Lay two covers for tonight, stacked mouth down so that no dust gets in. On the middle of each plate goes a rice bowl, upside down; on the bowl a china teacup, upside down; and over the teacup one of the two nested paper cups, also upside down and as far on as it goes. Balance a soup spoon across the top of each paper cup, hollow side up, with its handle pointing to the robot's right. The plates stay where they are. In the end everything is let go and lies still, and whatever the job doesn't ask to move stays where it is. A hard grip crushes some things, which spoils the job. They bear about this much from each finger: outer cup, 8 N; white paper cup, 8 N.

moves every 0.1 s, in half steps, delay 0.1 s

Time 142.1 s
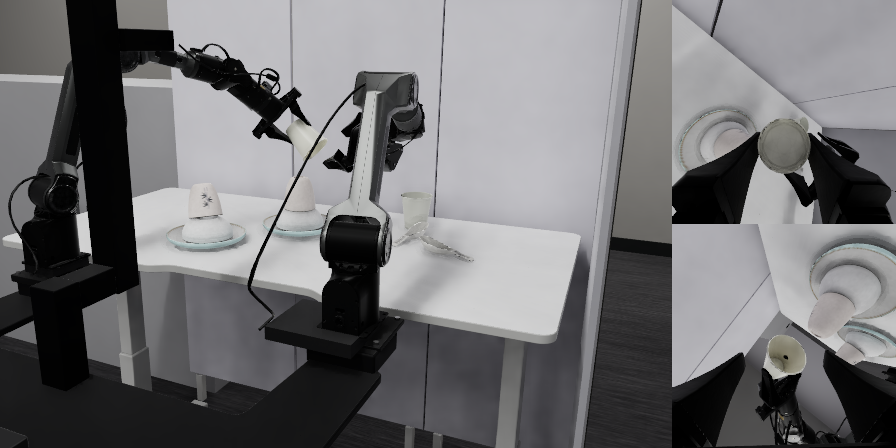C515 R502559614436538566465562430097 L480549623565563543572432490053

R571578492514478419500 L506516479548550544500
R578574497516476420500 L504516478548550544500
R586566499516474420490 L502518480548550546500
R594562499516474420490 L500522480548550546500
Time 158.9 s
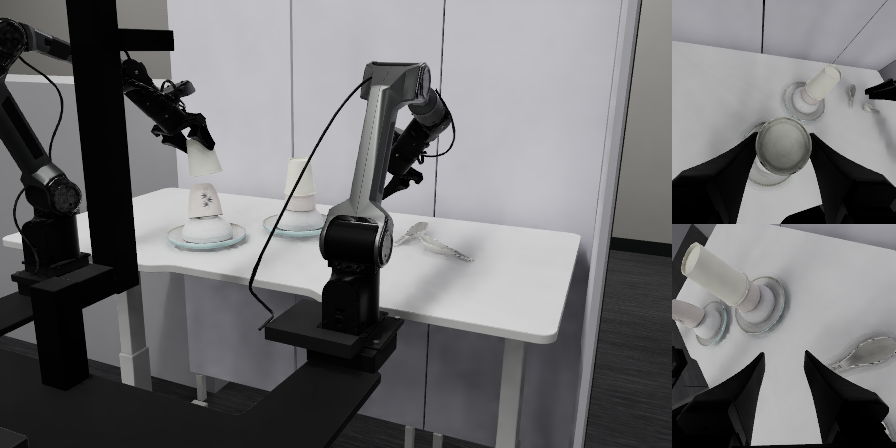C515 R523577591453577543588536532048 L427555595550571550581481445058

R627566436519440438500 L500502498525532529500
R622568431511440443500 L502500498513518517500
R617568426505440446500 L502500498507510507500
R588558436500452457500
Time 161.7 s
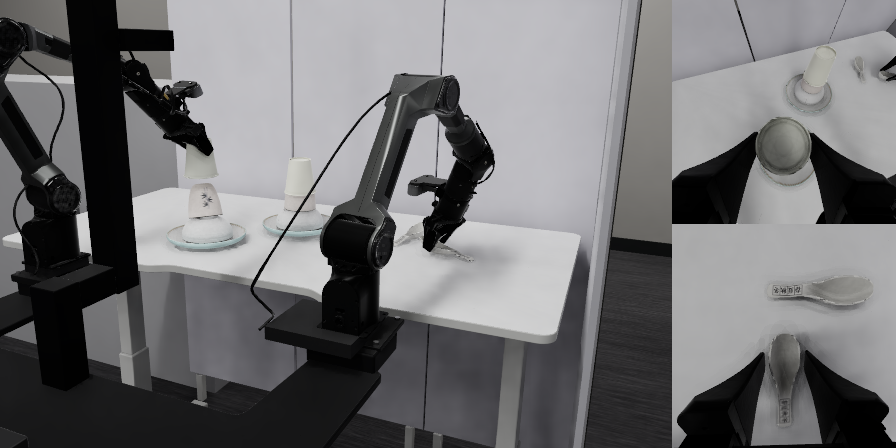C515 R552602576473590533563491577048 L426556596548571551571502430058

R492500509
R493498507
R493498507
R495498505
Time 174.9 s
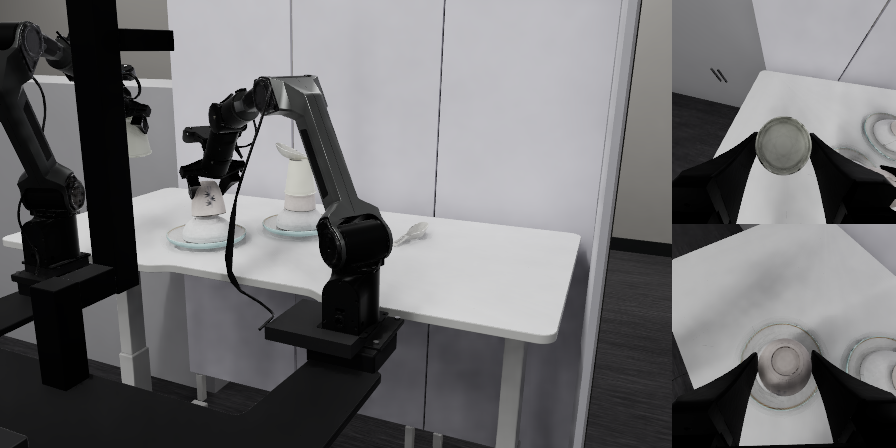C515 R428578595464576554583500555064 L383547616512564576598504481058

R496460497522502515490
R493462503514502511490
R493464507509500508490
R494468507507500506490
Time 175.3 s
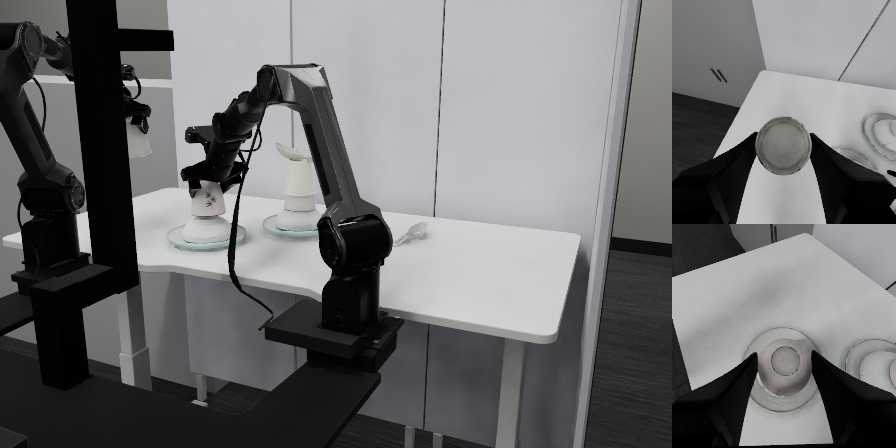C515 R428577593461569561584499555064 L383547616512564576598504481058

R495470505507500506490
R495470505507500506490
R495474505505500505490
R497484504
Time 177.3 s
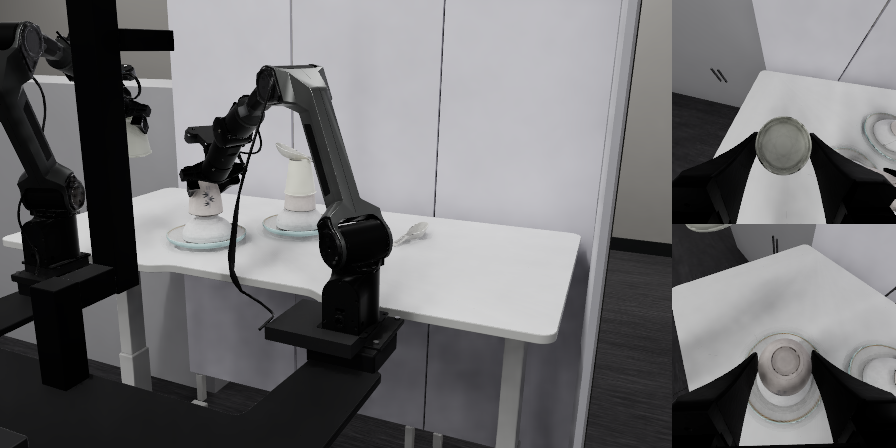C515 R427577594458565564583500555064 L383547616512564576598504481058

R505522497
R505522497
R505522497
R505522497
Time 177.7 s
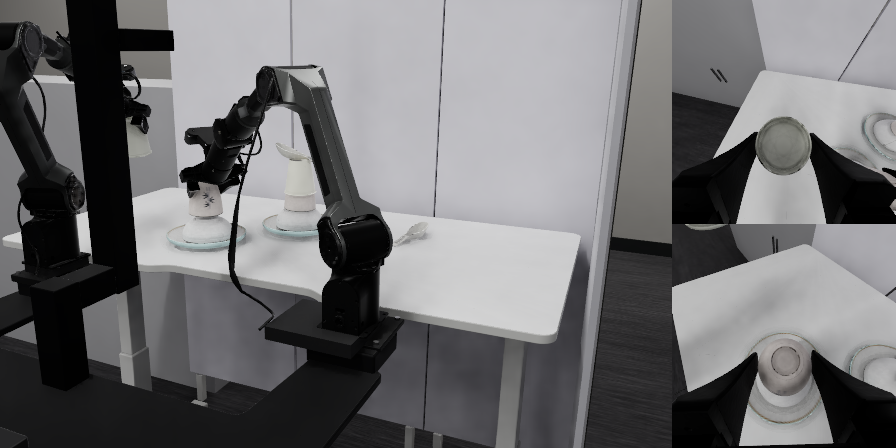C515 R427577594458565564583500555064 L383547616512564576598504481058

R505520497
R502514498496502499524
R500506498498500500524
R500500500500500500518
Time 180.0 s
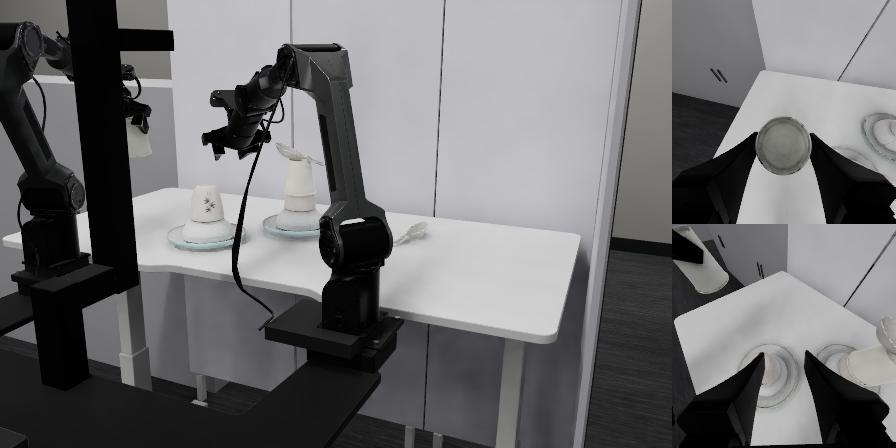C515 R442554597463556574590502543048 L384547616513564576598504481058

R614422582509538514500 L593512476496530501500
R627452579504542513500 L620518461494540501500
R638480577498544512500 L633524449492544500500
R643510568492548511500 L635526436489546502500
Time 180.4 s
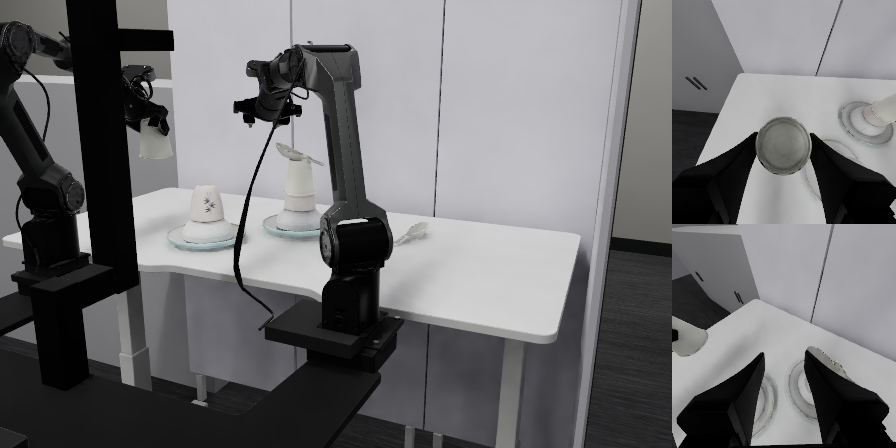C515 R461540612476548584597508523048 L399548612526564572593503463058

R649528559488548510500 L633526427491546502500
R651542539486550509500 L620532420489544504500
R654552527484548509500 L608538418489542506500
R651566510482546507500 L577538432488532508500
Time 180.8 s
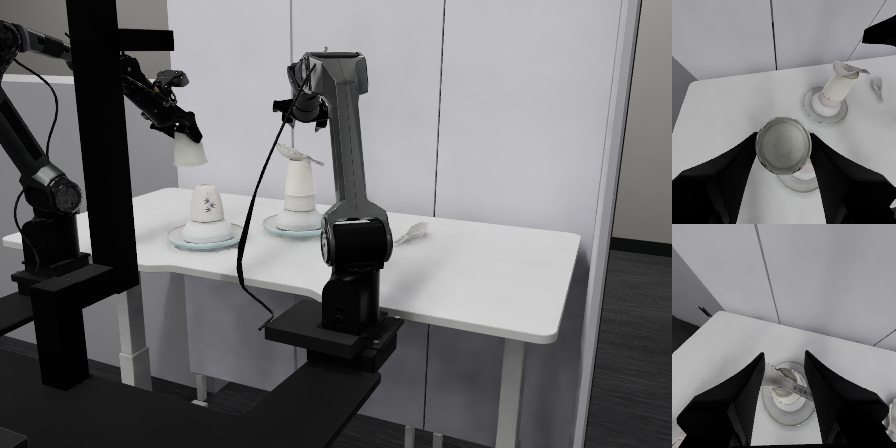C515 R486544621497552585599514495048 L421550600544567560580502440058

R646576497481544504500 L551536447490524508500
R638590483477542503500 L526526471493512507500
R632606472473540503500 L511520484495506505500
R626618460469538502500 L503516495497502505500
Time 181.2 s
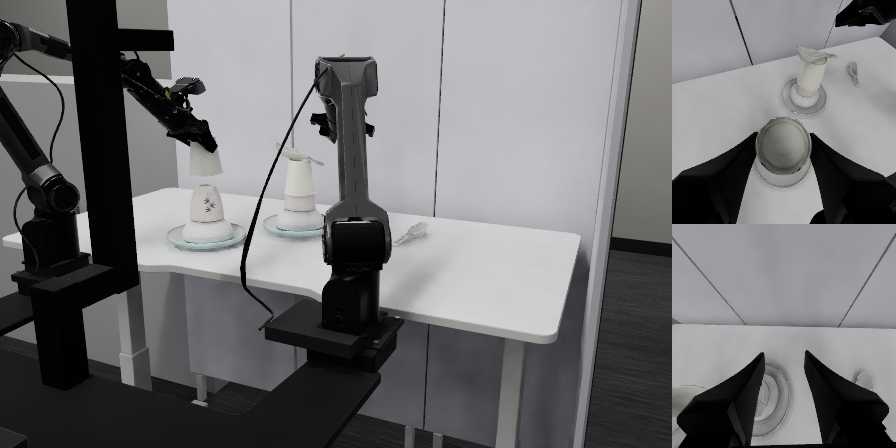C515 R510555621515560579594516470048 L429554593550570552572501430058

R620622453467536501500 L501514496497500505500
R614624441467534501500 L501512496
R609624434467534500500 L499512496
R602620429467532500500 L498510498
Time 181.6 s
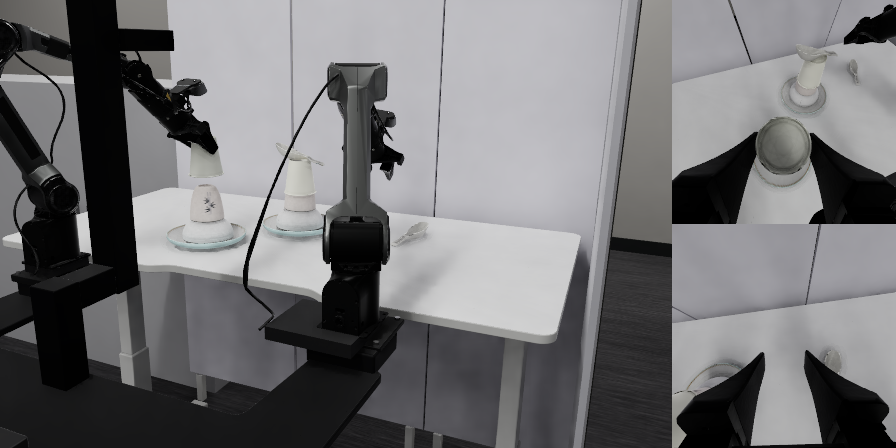C515 R529573614528571564586511450048 L429554592549570552571502430058

R595614425469532500500 L498506498
R572590435475526501500 L500504500
R553568448480520500500
R529540467486512499500
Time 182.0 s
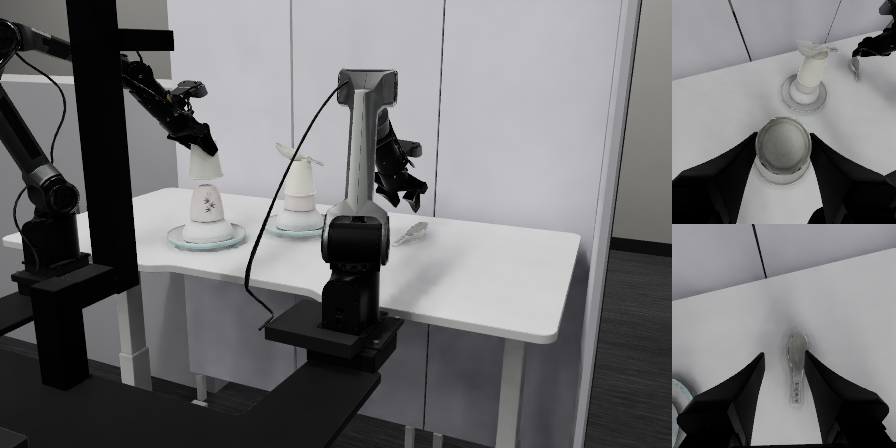C515 R544589604537579549577503437048 L429555592548572551571502430058

R514522480492506500500
R507514487494502499500
R504512489
R504512489
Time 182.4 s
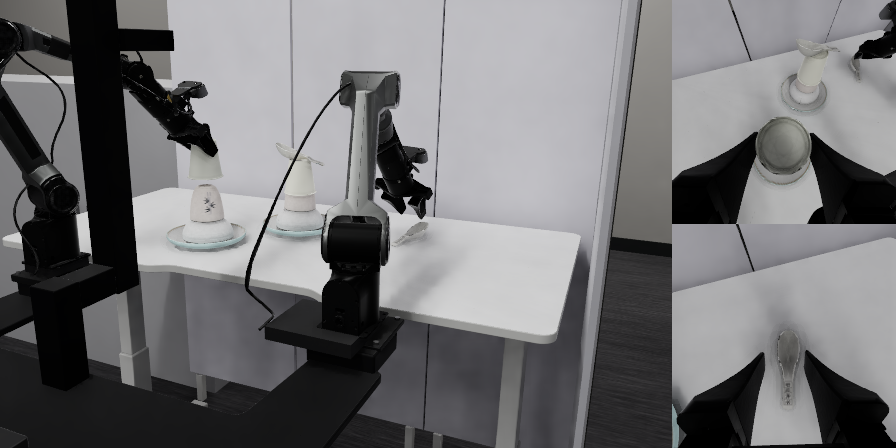C515 R546591602538580546575501434048 L429556592548572551571502430058

R504512489
R504510491
R504508493
R501506494
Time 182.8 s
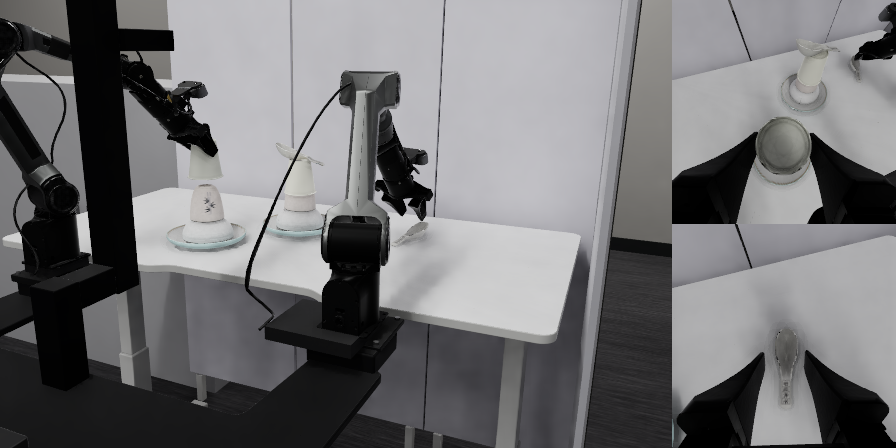C515 R546592601538581544575500434048 L429556592548572551571502430058

R501504496
hold
hold
hold
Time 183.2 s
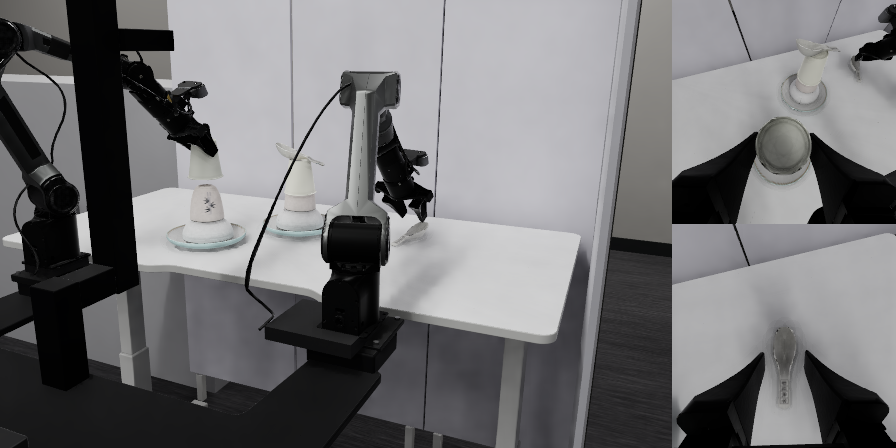C515 R546592600539581544575500434048 L429556592548572551571502430058

R503506505 L500504498
R507512507 L499510496
R513526517 L499526496
R519532526502502500500 L499538494498502498500
R520530533 L501546496
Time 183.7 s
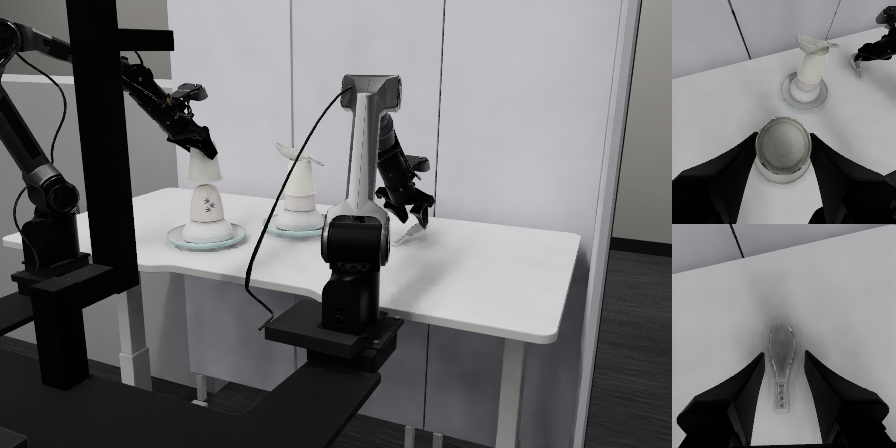C515 R548597600539582541575498433048 L429558591548572551571502430058

R518526534 L502548498
R512514529506498501500 L502542500
R507504526506498501500 L502536502
R502494521506498499500 L500530502
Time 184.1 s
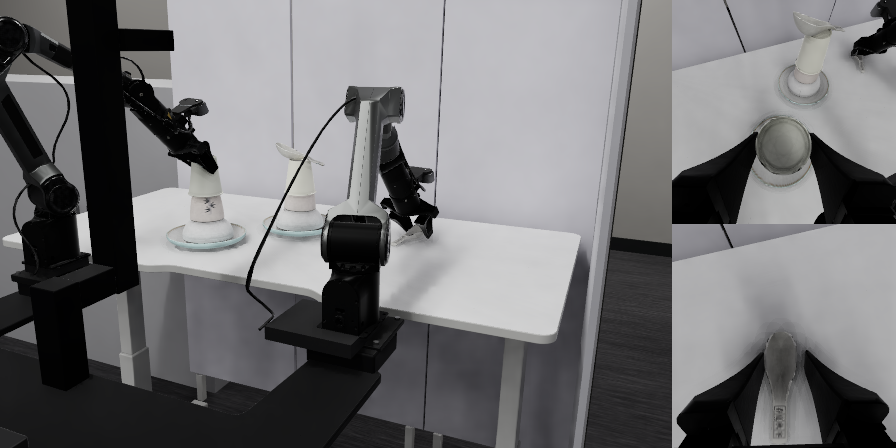C515 R551603603539583540574498432048 L429565591548572549570502428058

R498490518506498499500 L500526502
R497488516506498501500 L500522502
R497488516506496501500 L500520502
R497488514506496499500 L498516500
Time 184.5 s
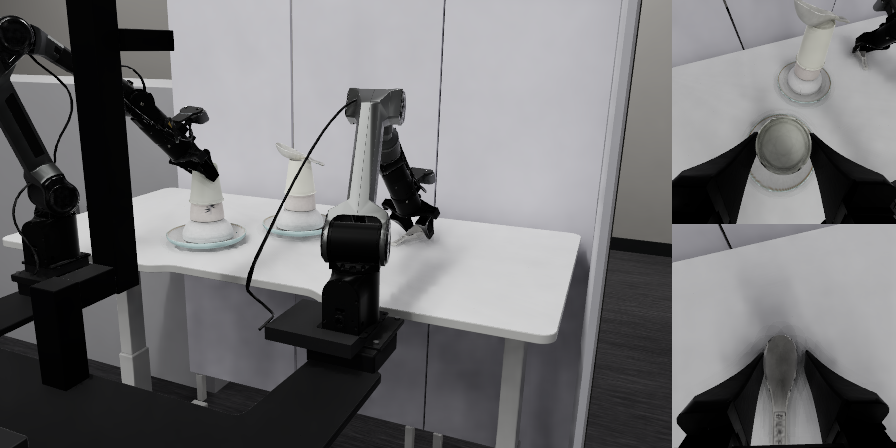C515 R551603603540583540573498432048 L430569591549572549570502428058

R497490514506498501500 L498512500
R498490512 L498508500
R498492508 L498506500
R499496504502498500481 L498506500
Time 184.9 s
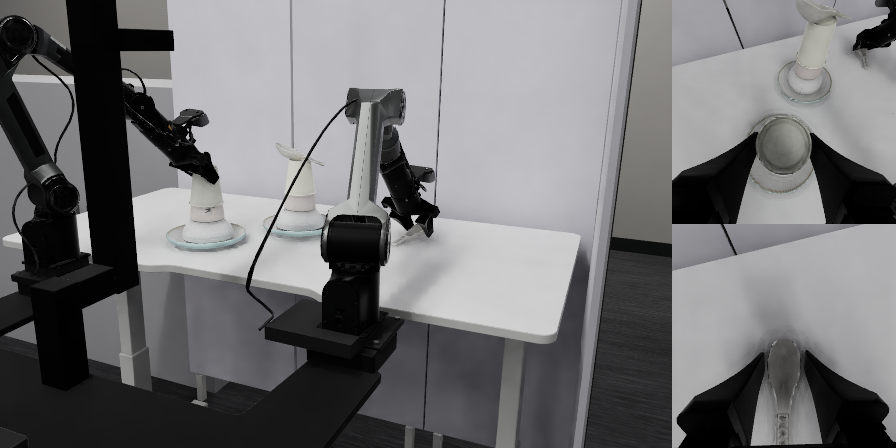C515 R551602605539582542574499433048 L430570591549572550570502428058

R500498502502498500481 L498506500
R500498500500500500490 L498504500
R498500498500500500492
R498500498500500500492
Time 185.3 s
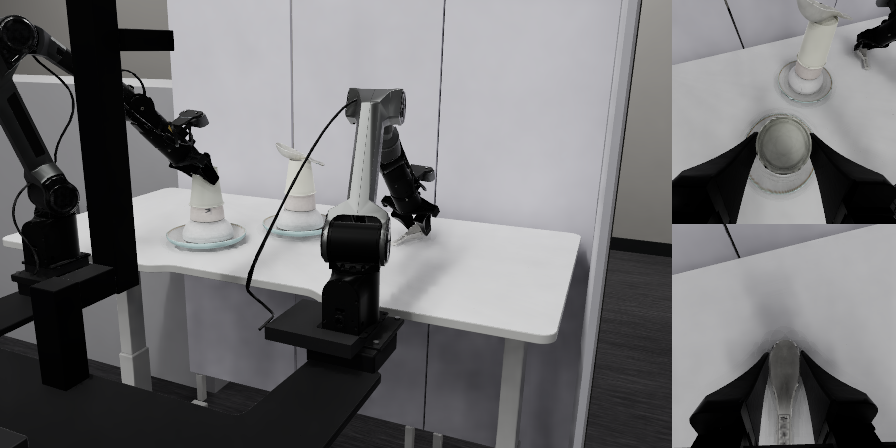C515 R551602605539581543574500433037 L430571591549571550570501429058

R500500498500500500492
hold
hold
L500502498500500500526
L500500498500500500526
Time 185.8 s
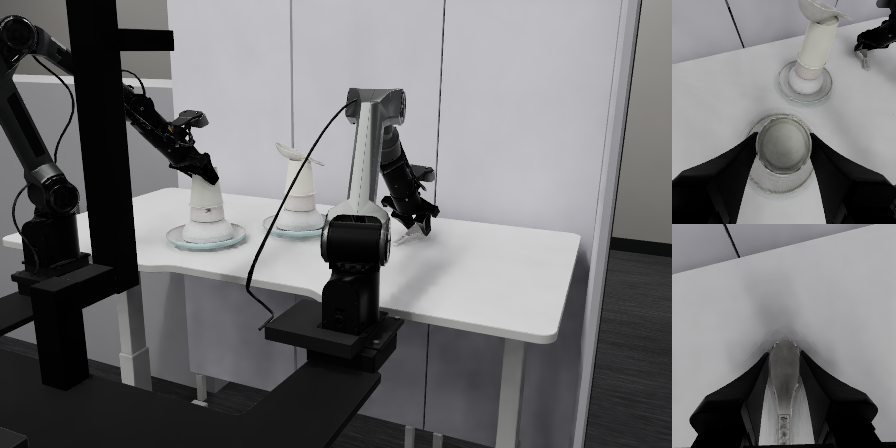C515 R551602605539582543574500433037 L429571591549571550570501429063

L500498500502500500516
L500496502
hold
hold
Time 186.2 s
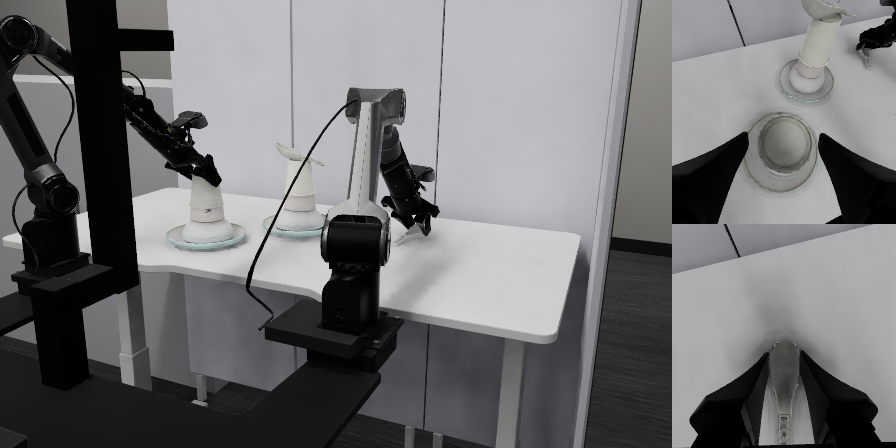C515 R551602605539582543575500433037 L429571591548572550571501430084

hold
R500490500 L499492496
R500480500 L495486493
R492448511502498498490 L482470480
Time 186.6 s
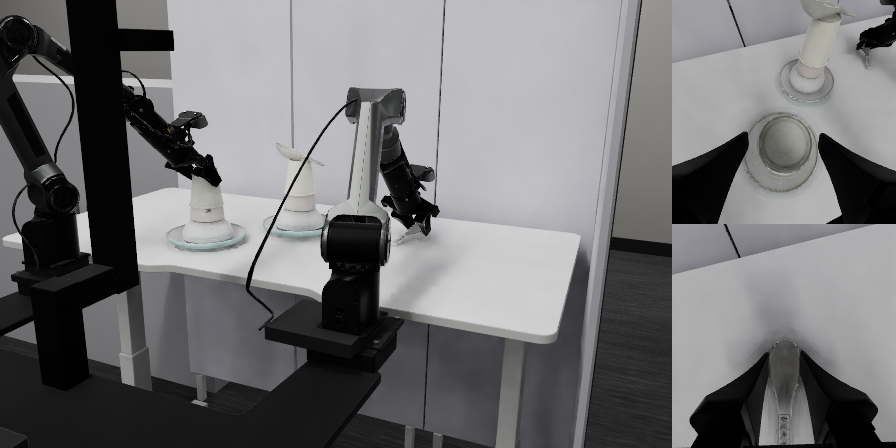C515 R551602605539581543575500433037 L429571591549571550571501429084

R485422522504496499490 L469456469
R469392545509488498490 L463450462
R451374561513482496490 L461452461
R432368572515472495490 L473466472
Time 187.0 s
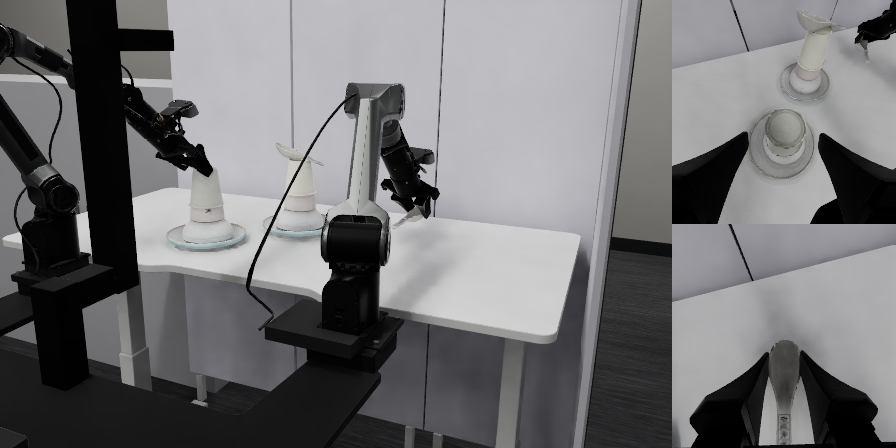C515 R550590609538580547576501435036 L424564587549571551571502430084

R424368574516468493490 L485474483
R416374573515460489490 L496484491
R410378574515456485490 L499488496
R399392574518450483490 L500490498
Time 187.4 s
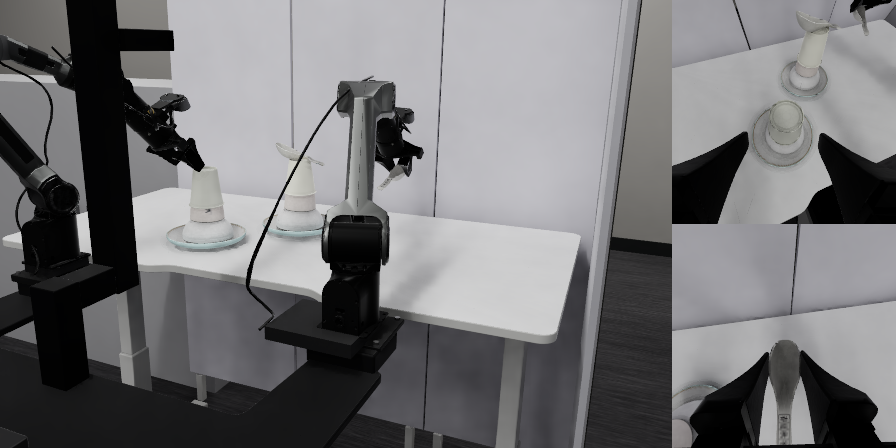C515 R538567623532572562587504451036 L422562584548572551571502430084

R394406572518448481490 L502490498
R383414564520448484490 L502490498
R374416556523448486490 L500490498
R364418536520450490490 L500490498
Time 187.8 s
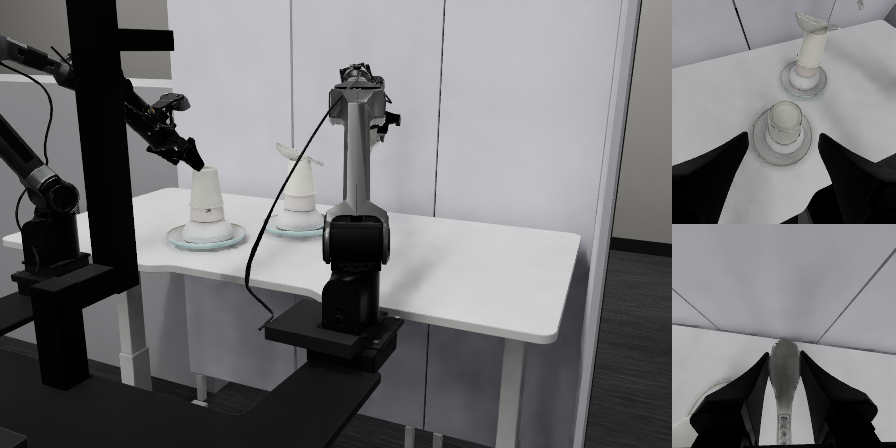C515 R522550634519561577597499477036 L422561584548572550571502429084

R357420520520450494490 L500494498
R347432500513450495490 L490490508500494498500
R342446482506448493490 L478484518501488496500
R340466464498446487490 L444474536503472496500
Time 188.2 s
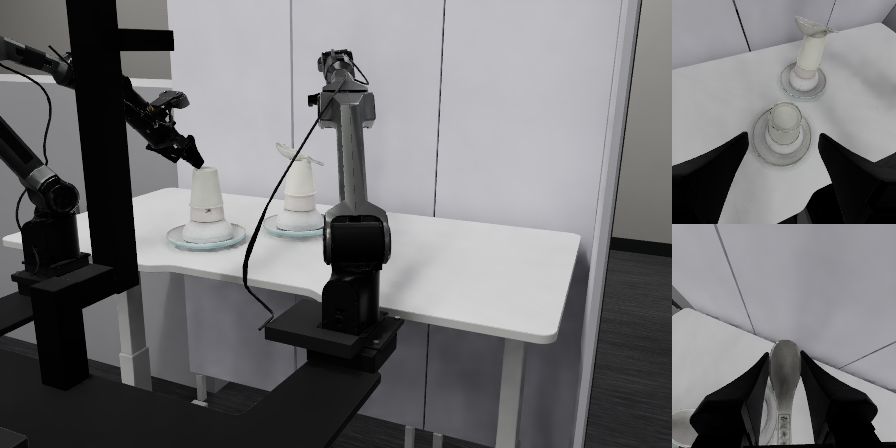C515 R500538637499553585600496504036 L421560584548571551572501430084

R339476451495444483490 L414468550503460496500
R339496441492444480490 L383466554504450499500
R342514433488442479490 L365468552504444499500
R347532428486442479490 L356466538506440501500
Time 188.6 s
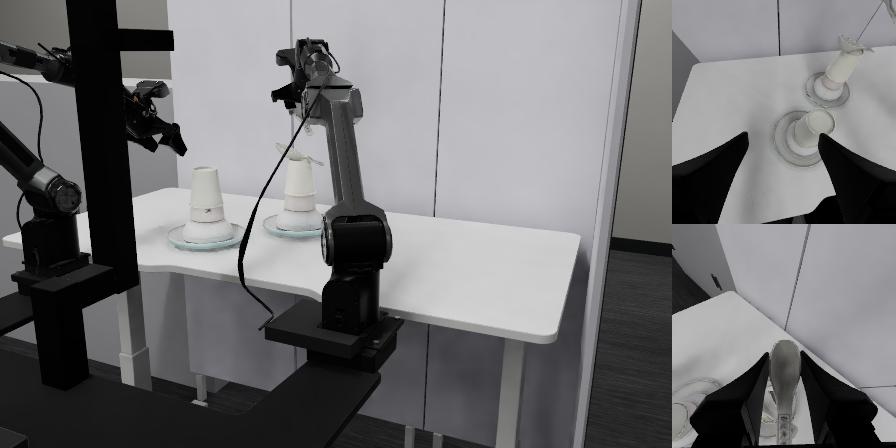C515 R474535630479557580593487533036 L407554592537569563586501449084

R350542427486442479490 L354462526508440502500
R356548424487444483490 L358458514508440500500
R357548420487446485490 L362456505510442502500
R360550415488448489490 L392466499508456502500
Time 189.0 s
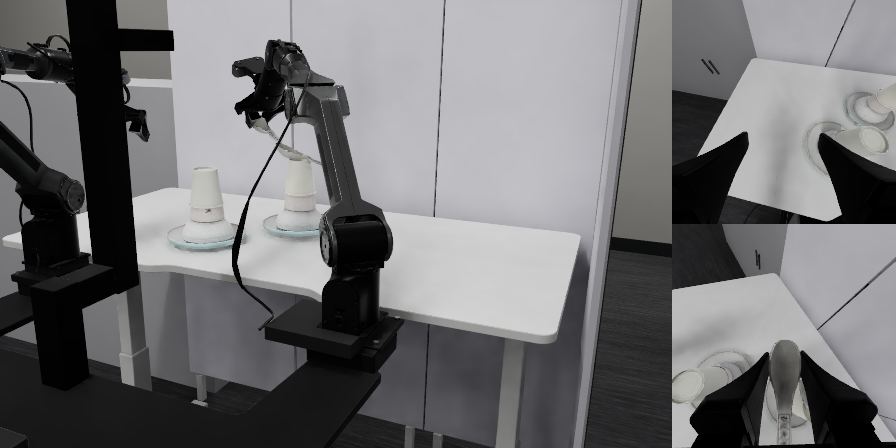C515 R451543618463566566577481561036 L384548596513565574598502481084

R361550411487448491490 L420474494505468503500
R369552410487450493490 L458488496504484503500
R377546410489454496490 L482496498502492500500
R402540427491464496490 L494500501
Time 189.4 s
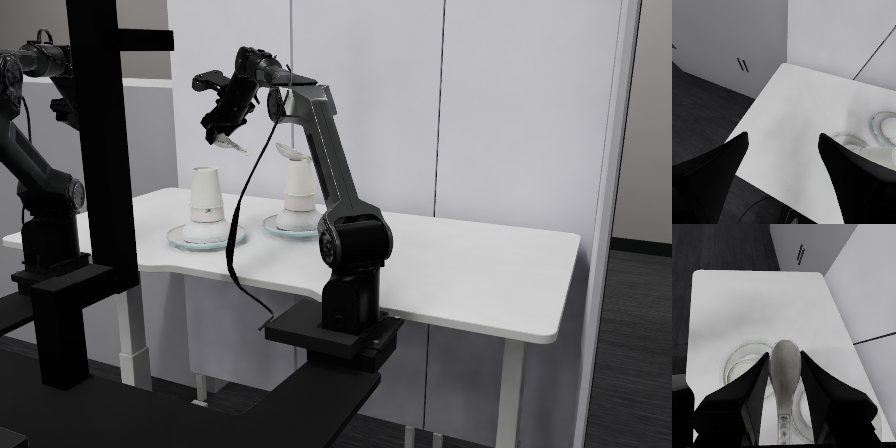C515 R429550604451572550556482581036 L372543595499563578600503498084

R428536443492472498490 L496500499
R458522467494484499490
R479514483496492501490
R487506491
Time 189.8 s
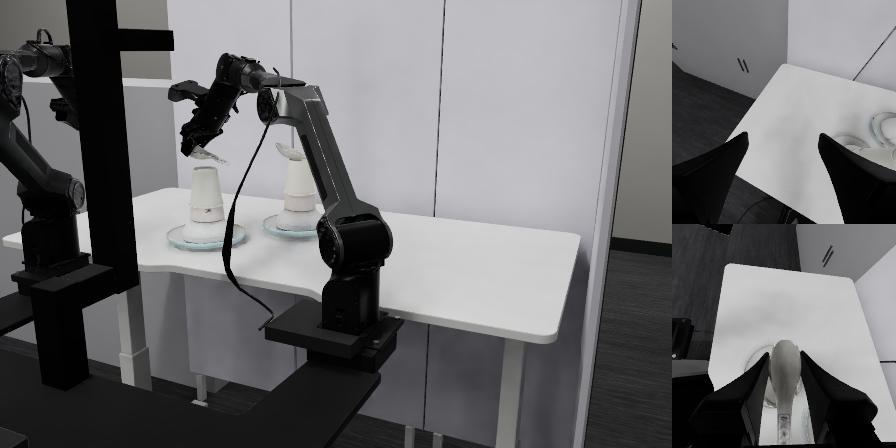C515 R419554596446574540544484588036 L372543595499563578600503499084

R489504494
R491504494
R491502494
R491502496
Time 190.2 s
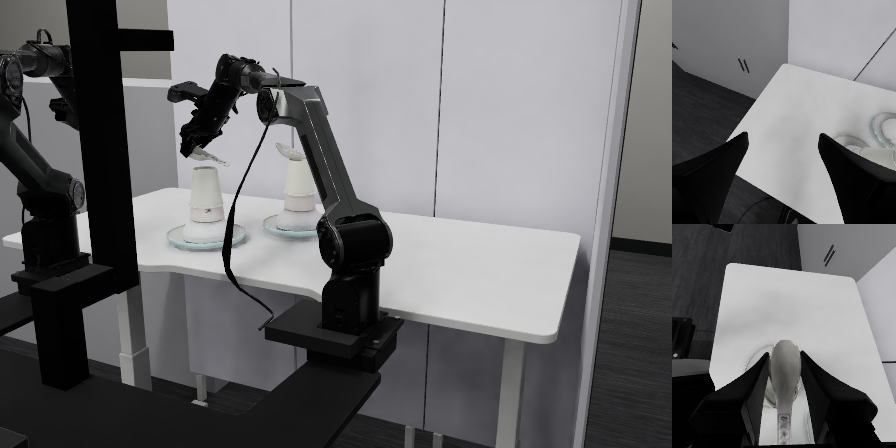C515 R419555595446574540544485589036 L372543595499563578600503499084

R493502496
R494502499
hold
hold
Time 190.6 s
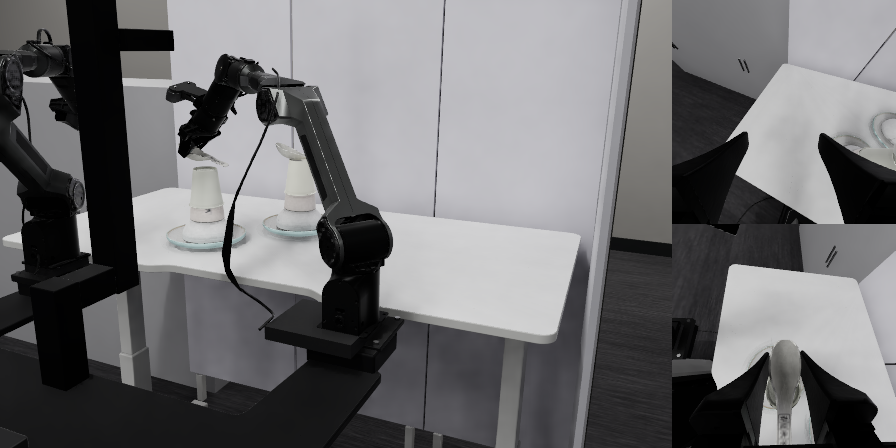C515 R418555595445574539543485589036 L372543595499563578600503499084

hold
hold
R500496500
R500496500
R500496500
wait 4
R500500502
R500502502
R500506502500498498490
R499512504
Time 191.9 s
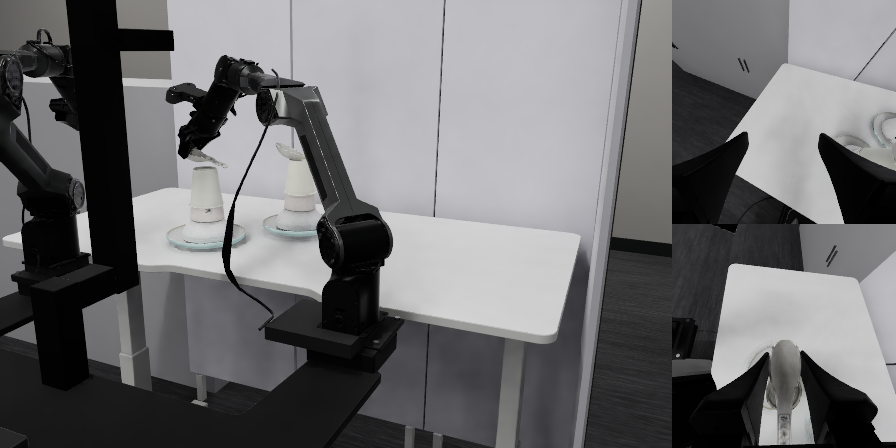C515 R418556595445574539543485589036 L372543595499563578600503499084

R499518504
R500522502
R500522502
R500520500
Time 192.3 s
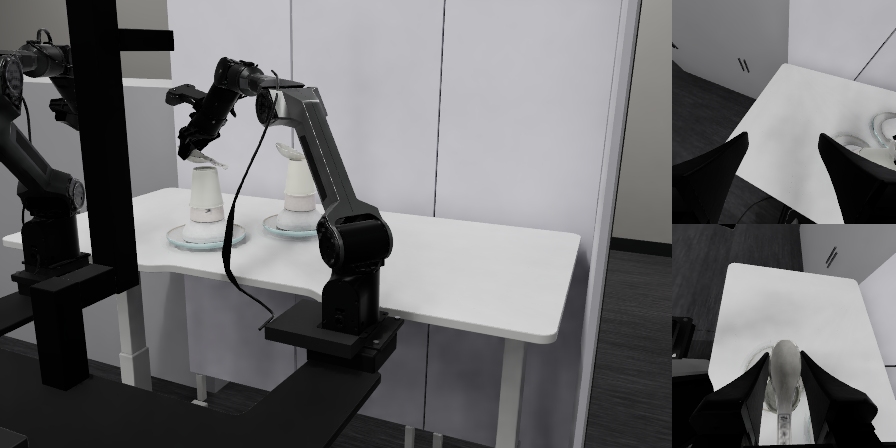C515 R418557595445574539542484589036 L372543595499563578600503499084

R500514498
R500512498
R500510498
R500508498
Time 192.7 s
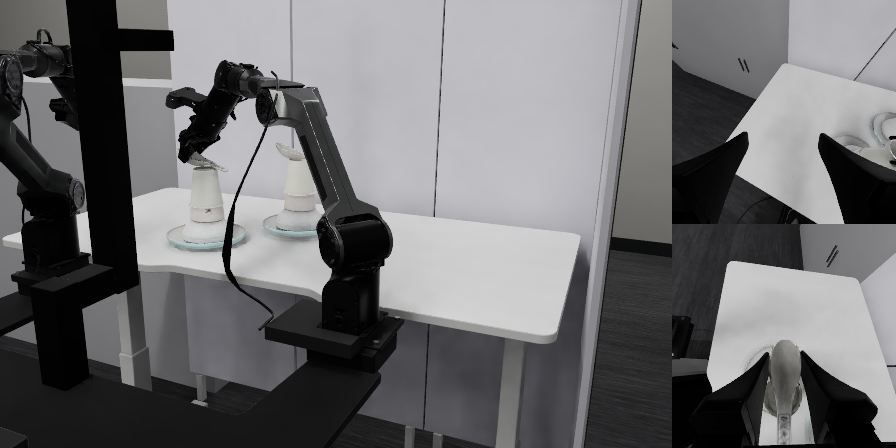C515 R418558596445574539542484589036 L372543595499563578600503499084

R500508498
R502508498
R502506498
hold
R500500500500498500526
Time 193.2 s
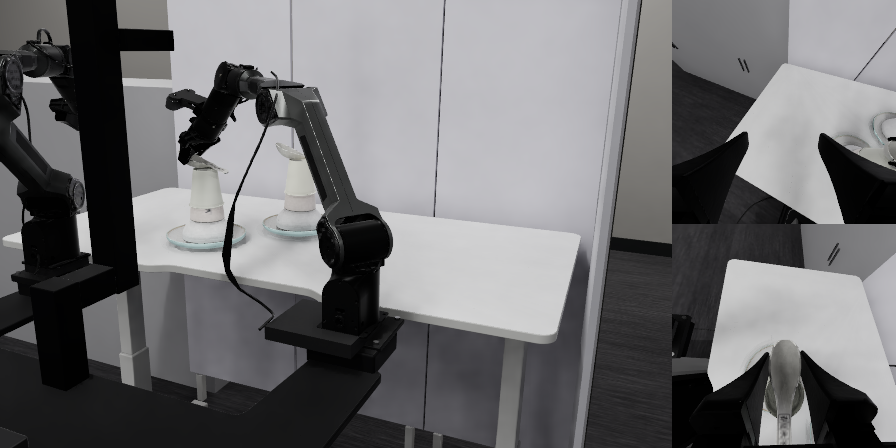C515 R418559595445575538542485589036 L372543595499563578600503499084

R500498502500498500526
R502498502500500500517
hold
hold
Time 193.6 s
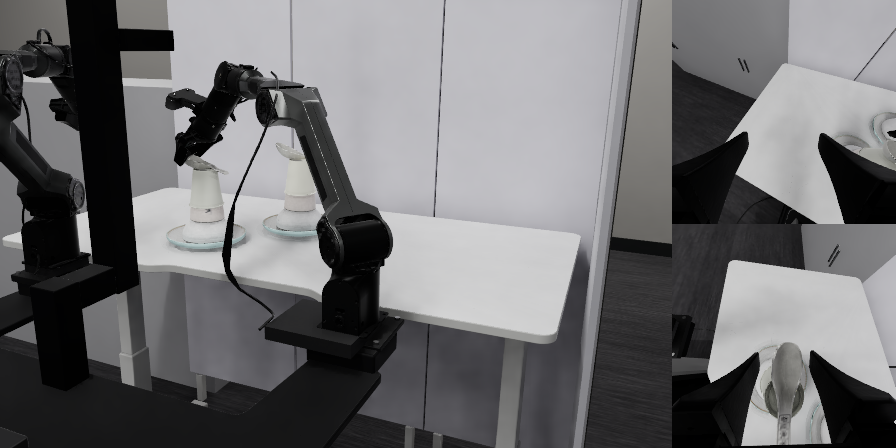C515 R417559595445574538542485590061 L372543595499563578600503499084

hold
hold
R502498498
R502496498
R504486499
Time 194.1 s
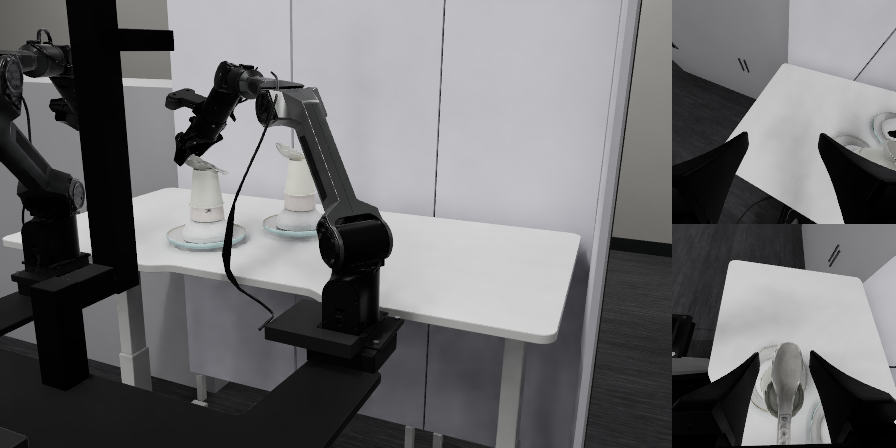C515 R417559595445574538541485590061 L372543595499563578600503499084

R502480500
R507472497
R513468495
R533458488500504500500
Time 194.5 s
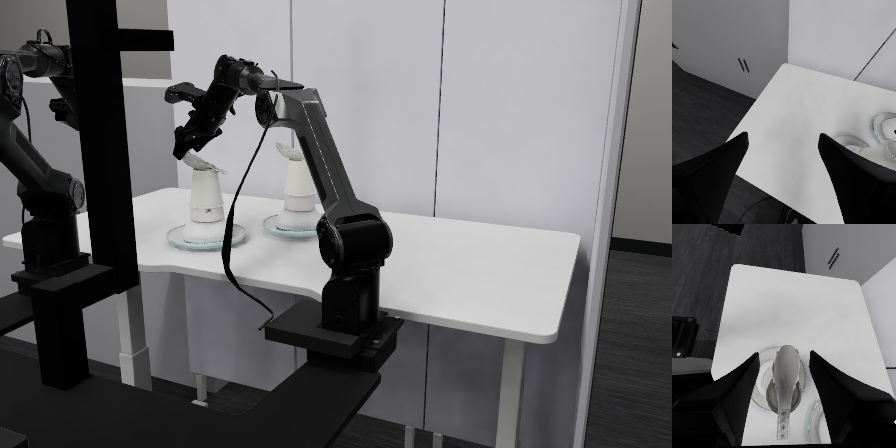C515 R417555595444574537541485590061 L372543595499563578600503499084

R550444486500506500500
R580430490502516502500
R601428494502524502500
R615436497499532504500
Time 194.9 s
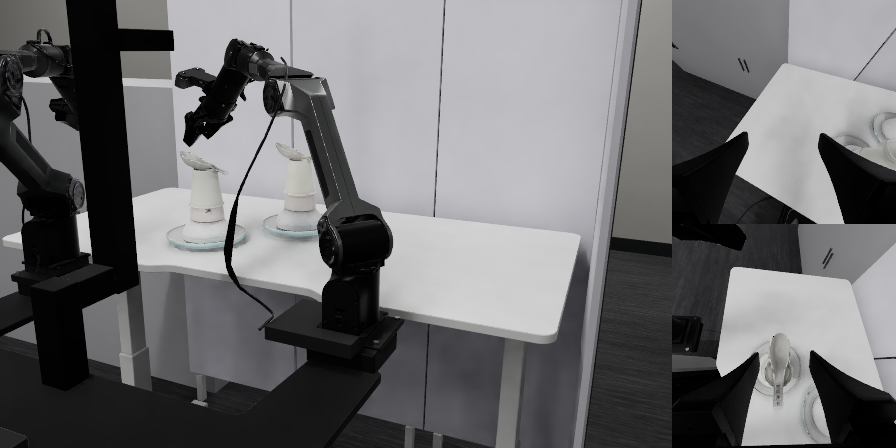C515 R426546593446574540545485588061 L372543595499563578600503499084

R620442502501536504500
R597458503501530504500
R573468503502524502500
R538482502502514502500
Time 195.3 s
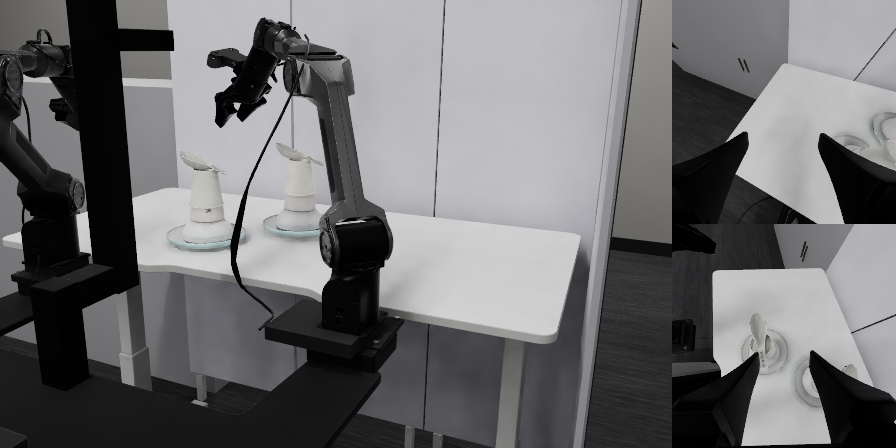C515 R443537593452573548559487579061 L372543595499563578600503499084

R516492501502506500500
R506498501
R504498501
R504498501
R504498501
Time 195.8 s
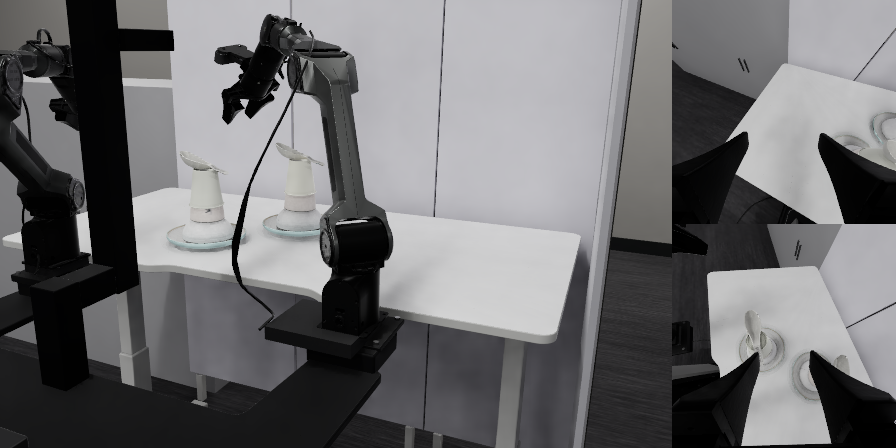C515 R446536593453573550562487577061 L372543595499563578600503499084

R504496501
R504496501
hold
hold
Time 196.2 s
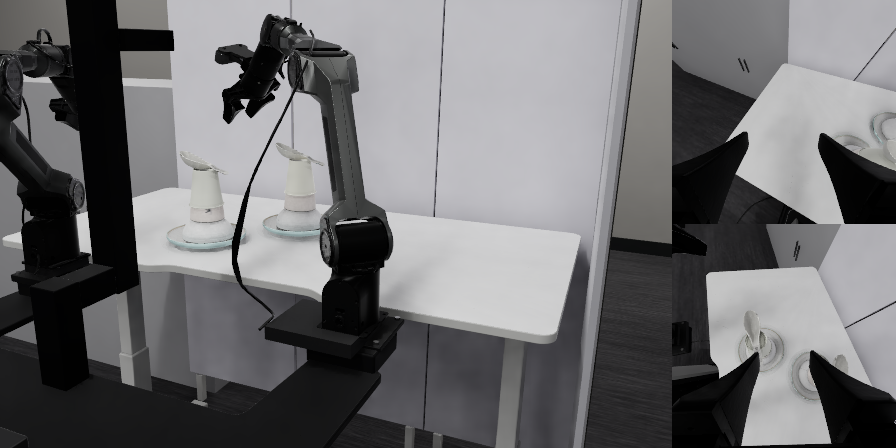C515 R447536593453573551562486577061 L372543595499563578600503499084

hold
hold
hold
hold
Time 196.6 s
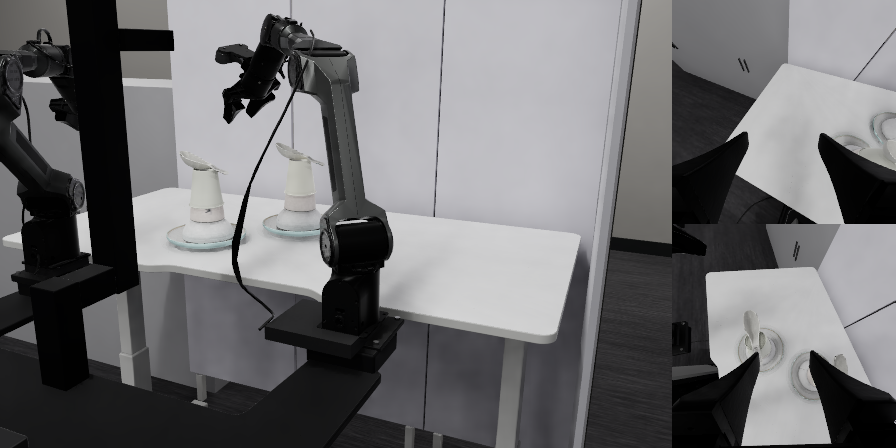C515 R447536593454573551562486577061 L372543595499563578600503499084

hold
hold
hold
hold
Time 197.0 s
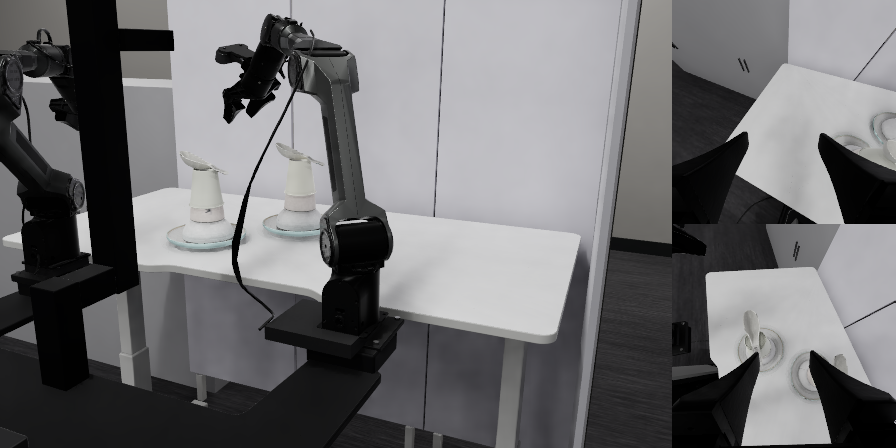C515 R447536593454573551562486577061 L372543595499563578600503499084

hold
hold
hold
hold
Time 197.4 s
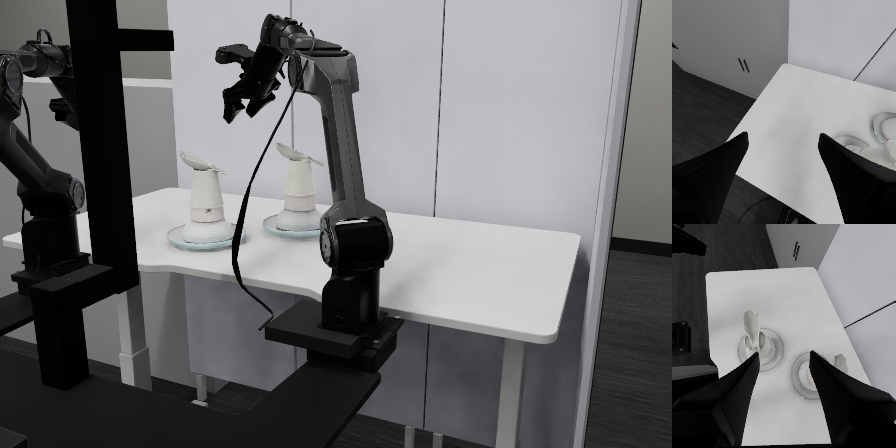C515 R447536593454573551562486577061 L372543595499563578600503499084

done
